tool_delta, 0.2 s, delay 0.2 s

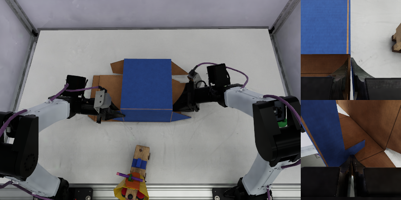R 75 786 334, -90 44 7, 43 90 -6, 0. L -112 788 309, 97 25 -2, -2 -1 -100, 3. Camera 869, -1 91 42, 100 1 0

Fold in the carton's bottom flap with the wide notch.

R508505511497503498500 L500500500500500500497
